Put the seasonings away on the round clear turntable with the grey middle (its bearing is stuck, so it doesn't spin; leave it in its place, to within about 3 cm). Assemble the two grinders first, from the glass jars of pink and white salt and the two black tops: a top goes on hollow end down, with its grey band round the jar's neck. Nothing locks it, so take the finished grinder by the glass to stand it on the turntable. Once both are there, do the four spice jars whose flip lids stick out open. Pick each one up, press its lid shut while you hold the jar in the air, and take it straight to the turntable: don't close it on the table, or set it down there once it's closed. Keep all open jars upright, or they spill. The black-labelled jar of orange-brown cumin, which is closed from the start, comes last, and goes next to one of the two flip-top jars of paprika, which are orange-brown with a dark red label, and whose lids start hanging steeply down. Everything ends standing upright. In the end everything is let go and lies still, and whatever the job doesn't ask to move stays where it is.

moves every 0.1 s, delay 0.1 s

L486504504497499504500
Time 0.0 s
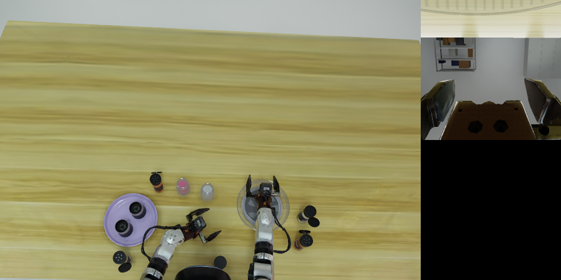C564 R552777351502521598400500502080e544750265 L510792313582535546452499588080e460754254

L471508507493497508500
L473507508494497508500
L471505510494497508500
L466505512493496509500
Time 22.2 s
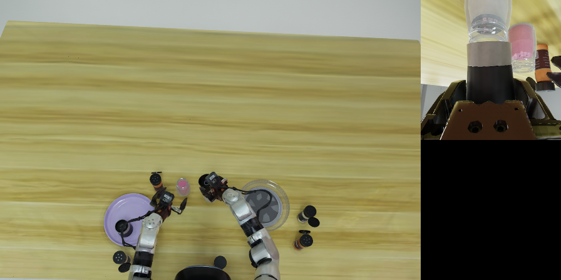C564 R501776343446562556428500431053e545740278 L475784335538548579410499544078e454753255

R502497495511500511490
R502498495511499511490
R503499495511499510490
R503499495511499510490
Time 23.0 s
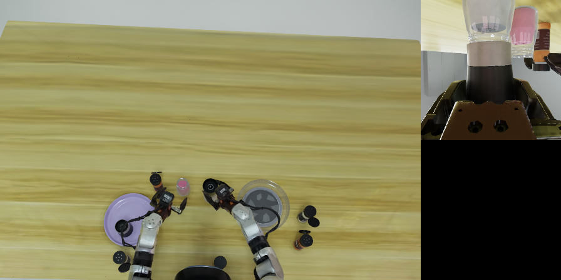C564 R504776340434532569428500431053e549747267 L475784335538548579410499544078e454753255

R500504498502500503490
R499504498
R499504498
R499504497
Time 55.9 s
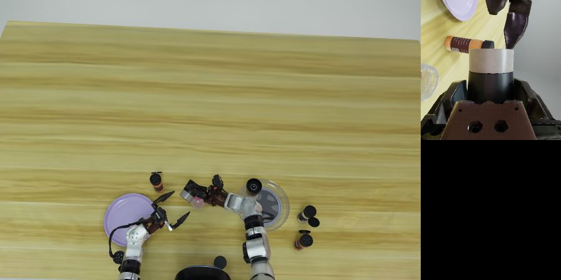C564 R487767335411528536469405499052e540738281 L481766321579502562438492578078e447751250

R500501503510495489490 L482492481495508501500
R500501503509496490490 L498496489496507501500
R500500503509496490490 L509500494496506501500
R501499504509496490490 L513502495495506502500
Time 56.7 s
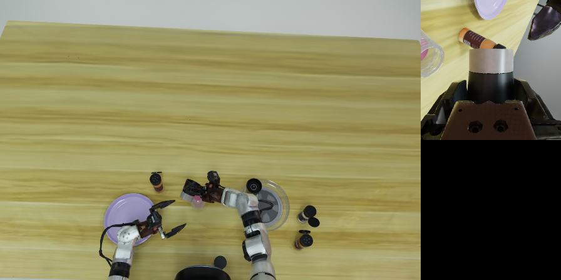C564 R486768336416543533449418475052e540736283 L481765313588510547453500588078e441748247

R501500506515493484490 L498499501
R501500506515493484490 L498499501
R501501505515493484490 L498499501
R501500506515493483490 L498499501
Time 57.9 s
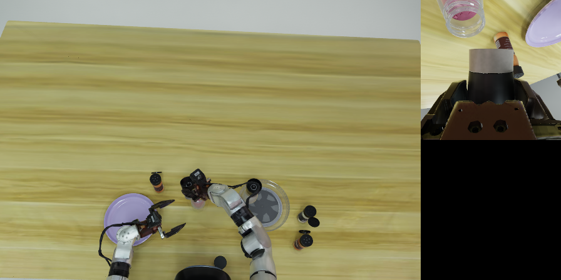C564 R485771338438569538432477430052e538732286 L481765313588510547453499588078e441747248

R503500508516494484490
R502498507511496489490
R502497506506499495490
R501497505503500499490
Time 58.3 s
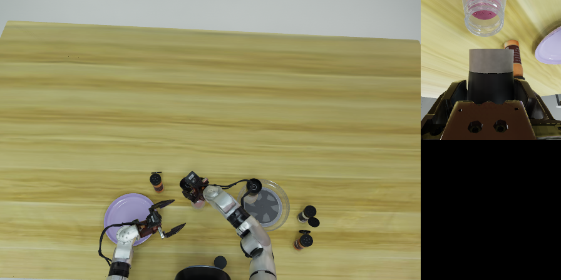C564 R485772338446573543436497424052e538731286 L481765313588510547453499588078e441747248

R501497504
R502497504
R502496505
R501497504
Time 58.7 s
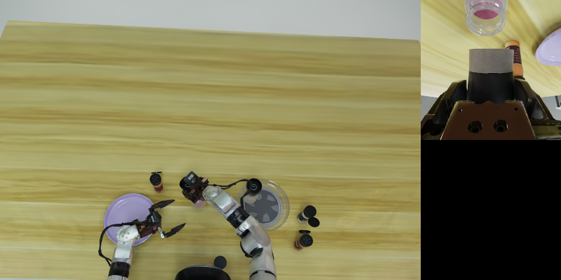C564 R485772339446572543436499423052e538731286 L481765313588510547453499588078e441747248

R502498503
R501498502
hold
hold
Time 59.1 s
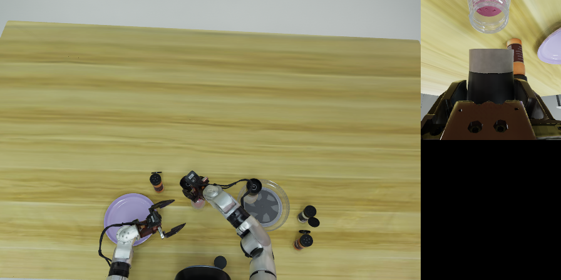C564 R486771339447572544435499424052e538731286 L481765313588510547453499588078e441747248

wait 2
R500505500
R501510501
R501513500
R502515497
R503512495
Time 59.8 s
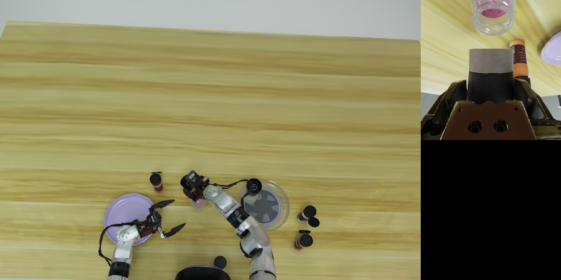C564 R486773340447571546435500424052e537732286 L481765313588510547453499588078e441747248

R504510494
R505507493
R505505493
R506503493
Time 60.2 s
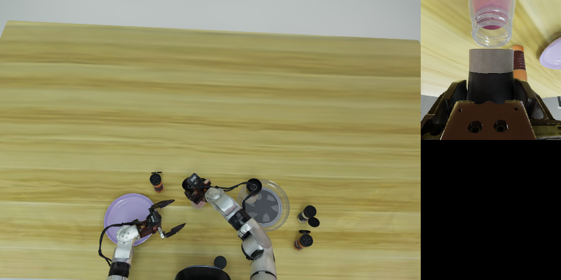C564 R487775339447571545435500424052e539734285 L481765313588510547453499588078e441747248

R506504492
R506504491500500502490
R505504491501500503490
R506504492504500506490
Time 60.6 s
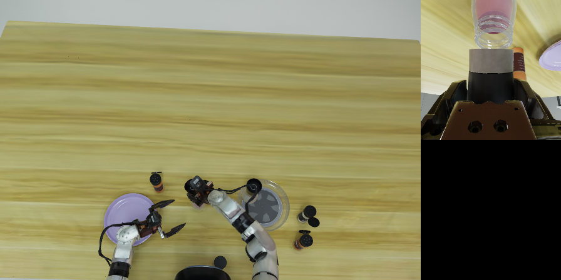C564 R490776336446570546435501424052e543736282 L481765313588510547453499588078e441747248

R504501493507500510490
R503499494509500512490
R503498495510500512490
R503497496510499511490
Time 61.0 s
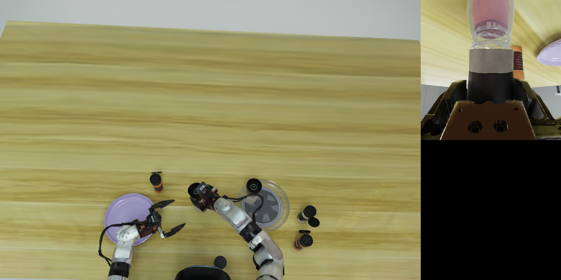C564 R492777334440561552434500424052e548740277 L481765313588510547453499588078e441747248

R503498495510499511490
R503499495510499511490
R503500495510499512490
R504501496509500512490
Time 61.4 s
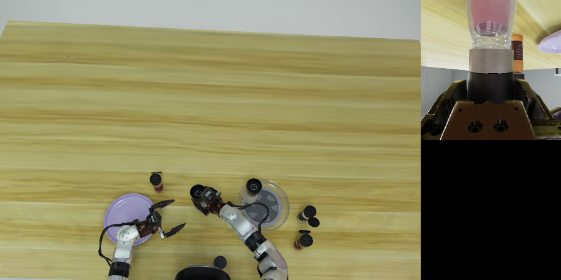C564 R493777333433546558435500424052e551744271 L481765313588510547453499588078e441747248

R505502496509500511490
R503502496508500510490
R503503496507499508490
R502504496504500505490
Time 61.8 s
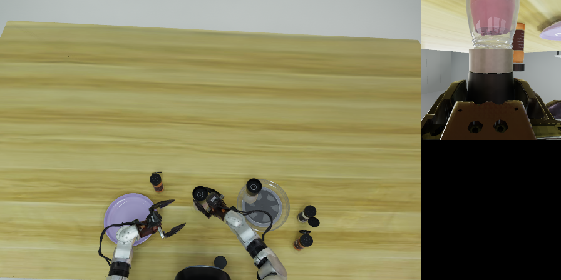C564 R495777332428531562435501424052e550747267 L481765313588510547453499588078e441747248

R501506496
R500506497
R500506497
R500505496
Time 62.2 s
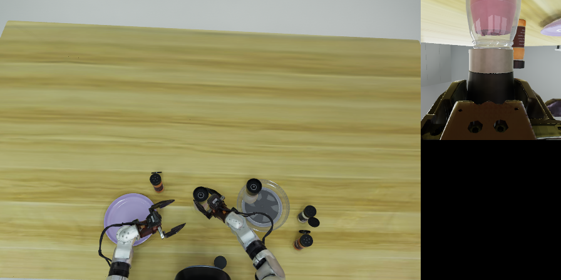C564 R495777332427527563435502424052e549748266 L481765313588510547453499588078e441747248

R500503496
R499503496
R499503496
R500503497
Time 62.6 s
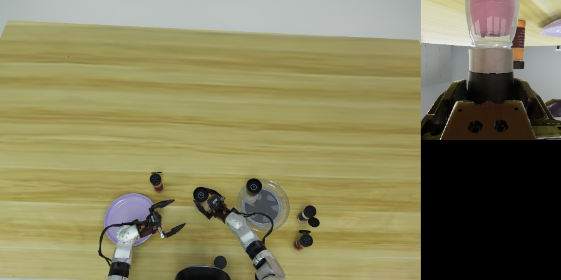C564 R495777332427527563435501424052e549748266 L481765313588510547453499588078e441747248

R500503497
R500503498
R500503499
R500503499
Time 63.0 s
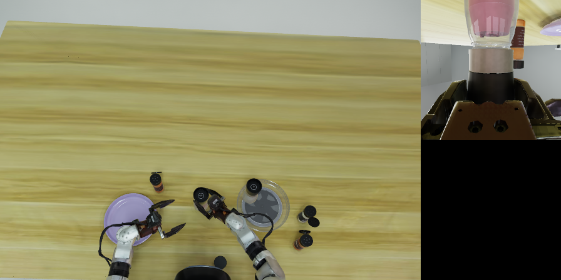C564 R495777332427526563435501424052e549748266 L481765313588510547453499588078e441747248

R500503499
R500502499
R500502499
R500502499
R500502499
R500502499
R500502499
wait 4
R500501499499499500528
R500501499499499500528
R500499500500500500523
R500492504503501501506
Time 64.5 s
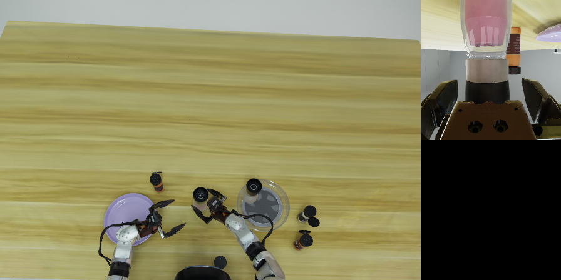C564 R495780330427530561436500424076e549748265 L481765313588510547453499588078e441747248

R500492504503500501500
R500494504
R501496503
R501498502
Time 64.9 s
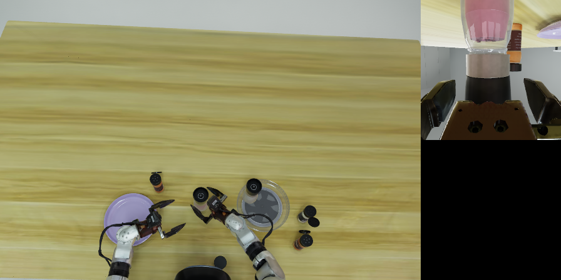C564 R495778331427528562435501424079e549748266 L481765313588510547453499588078e441747248

hold
R500510502498505498500
R501520503496509497500
R502521502496508496500
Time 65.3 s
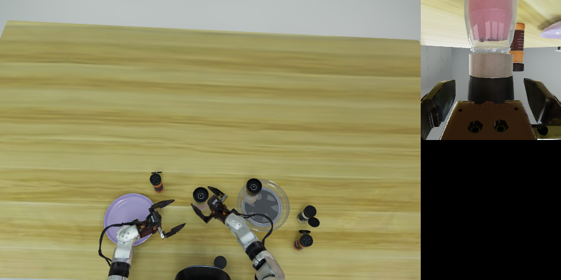C564 R495780332430529565432500427079e548748266 L481765313588510547453499588078e441747248

R502522499496507496500
R502521499496507496500
R500520498496507496500
R500517498497505497500
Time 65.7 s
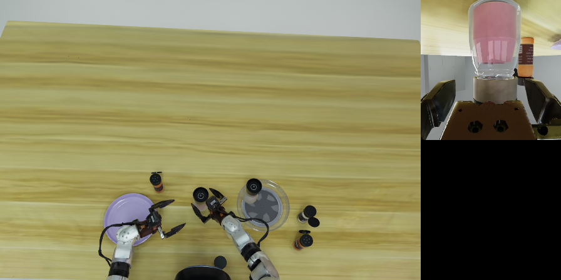C564 R496785333437534570426500433079e545749265 L481765313588510547453499588078e441747248

R500513497498503498500
R500512497498502498500
R499510497498502498500
R498511497497503498500
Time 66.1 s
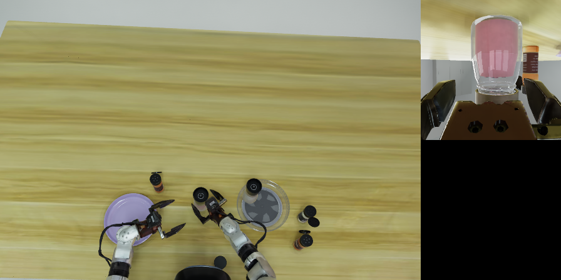C564 R496790333441537572422500437079e543750265 L481765313588510547453499588078e441747248

R498511497498503498500
R498512497498503497500
R499509497498502498500
R499505497
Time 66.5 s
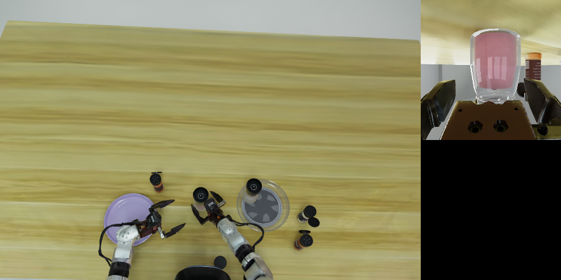C564 R496792333445539574420500440079e541750265 L481765313588510547453499588078e441747248

R498502497
R498502497
R498502497
R498503497
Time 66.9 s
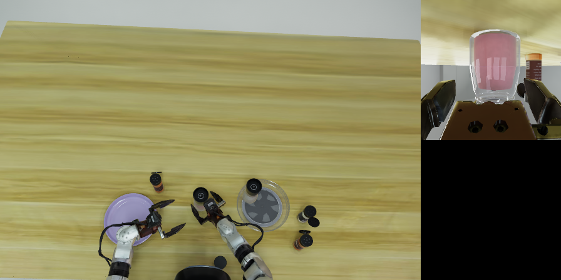C564 R496792333445539574420500440079e541750265 L481765313588510547453499588078e441747248

R498503497
R499502498
R499502498
hold
hold
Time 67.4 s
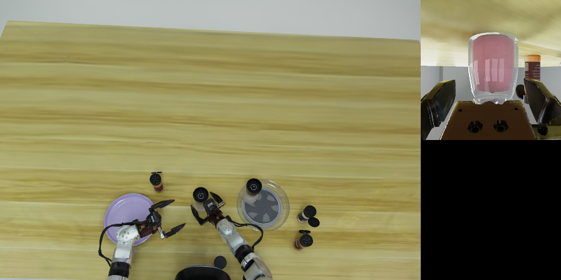C564 R496793332445540573420500440079e541750265 L481765313588510547453499588078e441747248

hold
hold
R500500500500500500460
R500500500500500500460
R500500500500500500460
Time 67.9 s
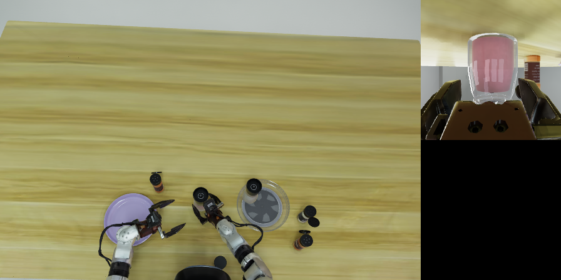C564 R496793332445540573420500440057e541750265 L481765313588510547453499588078e441747248

R501500500500500500460
R501500500500500500460
R500500500500500500460
hold
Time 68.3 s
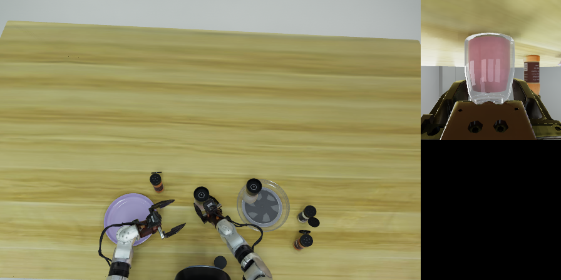C564 R496793332445540573420500440049e542750265 L481765313588510547453499588078e441747248

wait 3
R511488498
R521476495
R527470493
R526468495502500504490
R526469497503499505490
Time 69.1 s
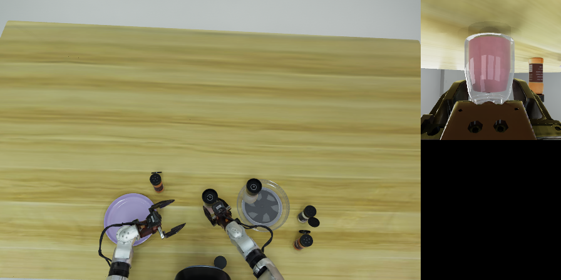C564 R507789328447544572420502440049e553749259 L481765313588510547453499588078e441747248

R531473497503500504490
R533476497503500504490
R533476497503500504490
R535476498504502504490
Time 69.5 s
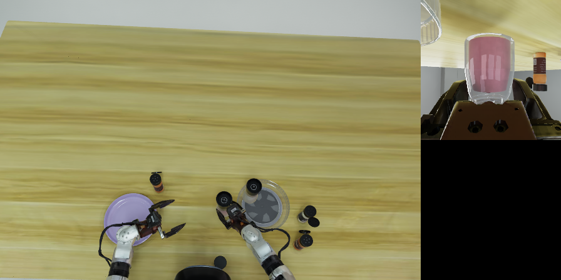C564 R519785324446545571420501440049e562746254 L481765313588510547453499588078e441747248

R536476499505504505490
R534478500505505504490
R536478503505511503490
R538477503505516503490
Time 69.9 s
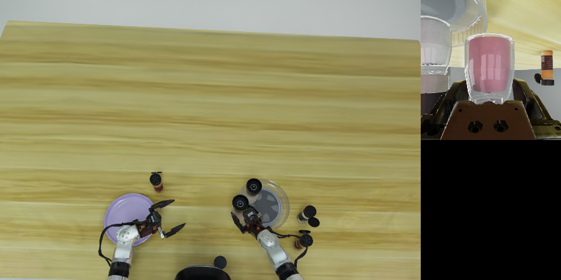C564 R531782321449545574418500443049e568742248 L481765313588510547453499588078e441747248

R529480505505514503490
R531480508505515502490
R536479509505518502490
R532482508504515501490
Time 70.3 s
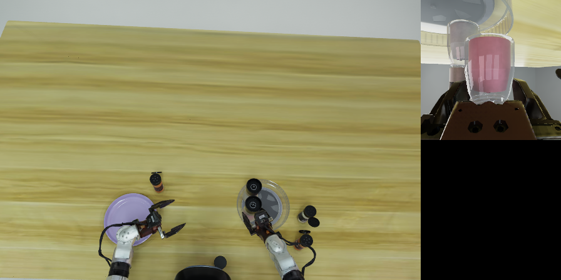C564 R543779320464543583408500461049e570740243 L481765313588510547453499588078e441747248

R533483512504515501490
R537483515504518501490
R533485513504515501490
R530487521503516500490
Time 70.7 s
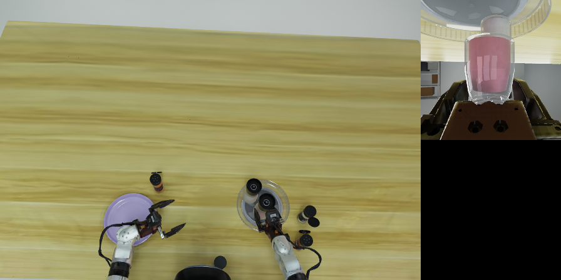C564 R553776323480542588402500478049e571739242 L481765313588510547453499588078e441747248

R529488530503518500490
R525489526503516500490
R522494528502516500490
R520498534502519500490
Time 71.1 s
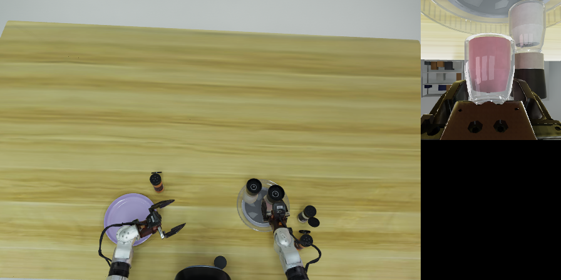C564 R559775330493542591400500493049e569741246 L481765313588510547453499588078e441747248

R516496530503515500490
R516509522501516499490
R515516518501516498490
R511513519503514499490
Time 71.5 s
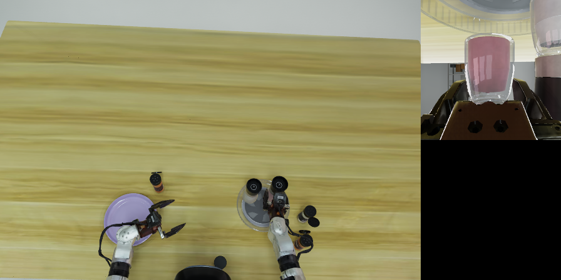C564 R562779339510543590401498511049e564745254 L481765313588510547453499588078e441747248

R513510512504511497490
R511509508504507497490
R507507506503505498490
R506502506504503499490
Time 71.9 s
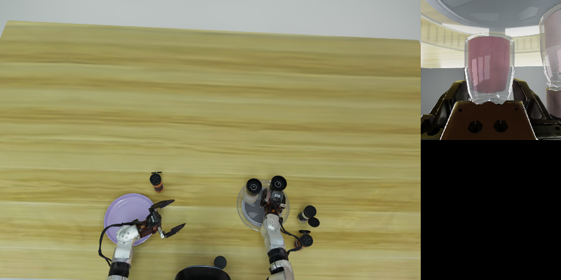C564 R564787341521544588403500523049e557747259 L481765313588510547453499588078e441747248

R504498507504502499490
R503496507504501499490
R503496507504501499490
R502497507504500499490
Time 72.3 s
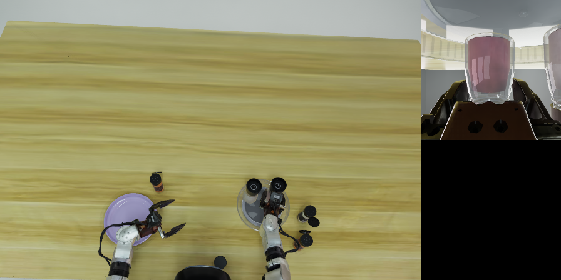C564 R565790341523544587403500526049e554748261 L481765313588510547453499588078e441747248

R502498507504500499490
R502500505503500499490
R503499503
R502499502
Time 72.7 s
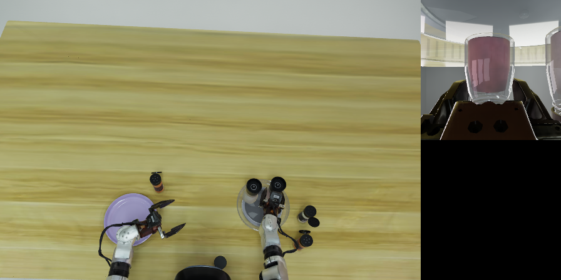C564 R565791343523540588403500526049e553748263 L481765313588510547453499588078e441747248

R502499502
R502499502
R502498501
R501498501
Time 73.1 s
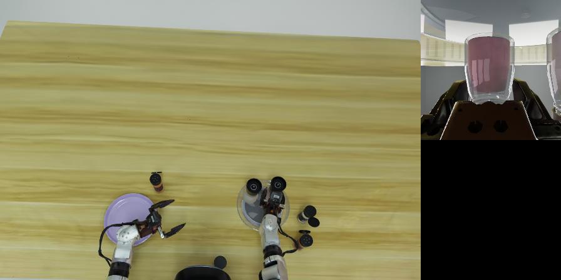C564 R565791343523540589403500525049e552748263 L481765313588510547453499588078e441747248

R501498501
R501499501
hold
R502499501
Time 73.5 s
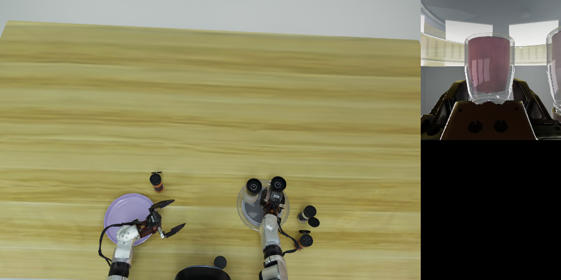C564 R565791343523541588403500525049e553748263 L481765313588510547453499588078e441747248

hold
hold
R500499500500500500514
R500499500501500500513
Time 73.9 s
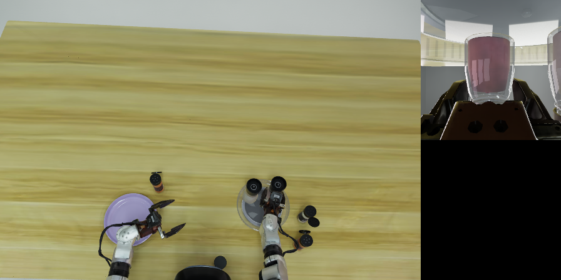C564 R565791343523541588403500525049e553748263 L481765313588510547453499588078e441747248

R500499500501500500511
hold
hold
hold
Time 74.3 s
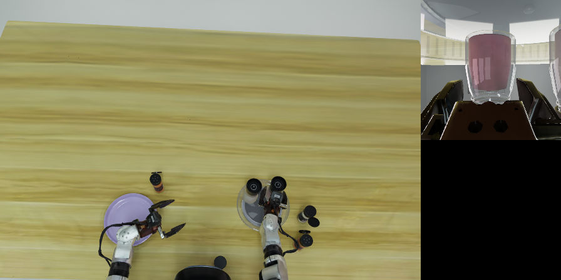C564 R566790343523539589403500526061e554748261 L481765313588510547453499588078e441747248

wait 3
R497496486499494500500
R495492472498489500500
R491488475499488501500
R496475477500485502500
R507465472499481502500
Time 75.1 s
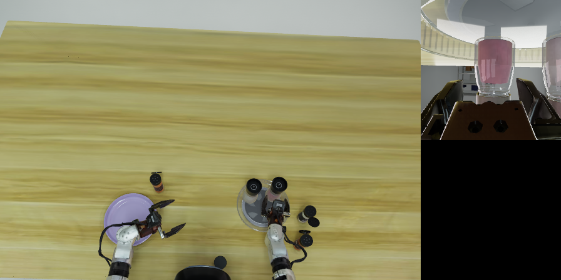C564 R565788333512542590401502512061e562745250 L481765313588510547453499588078e441747248

R516458465498478502500
R514455467499477504500
R513462469500481504500
R512467471500484504500
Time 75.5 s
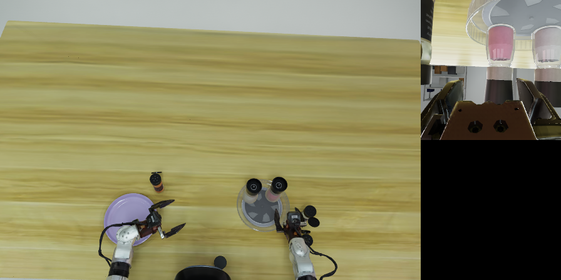C564 R572777320491547588401503488061e573735239 L481765313588510547453499588078e441747248

R512471473501486503500
R517478473502490502500
R520485474503494501500
R523489476503498500500
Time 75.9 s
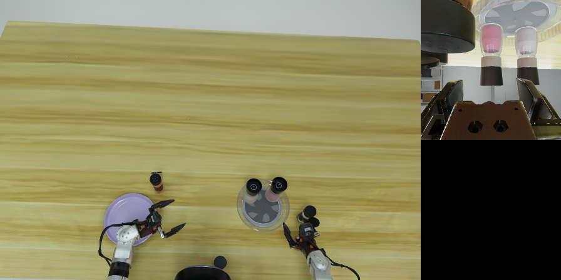C564 R575771308475548584404499472061e577726231 L481765313588510547453499588078e441747248

R521491481
R519493485
R517496488
R516498489
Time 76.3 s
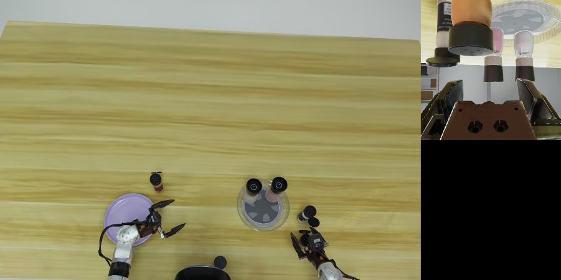C564 R580770301472546584405500469061e576724227 L481765313588510547453499588078e441747248

R515499491
R513499492
R512499492
R512499492
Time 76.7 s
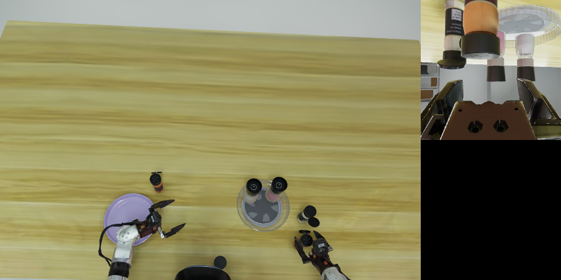C564 R583770297472546585405500469061e576724226 L481765313588510547453499588078e441747248

R512499492
R512499493
R510498495
R508498497
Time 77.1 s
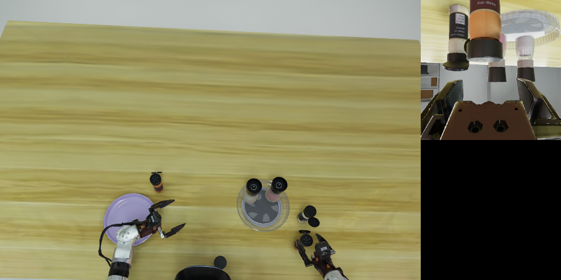C564 R584771295472546585405500469061e575725226 L481765313588510547453499588078e441747248

R506497498
R506498498
R506498498
R506497499
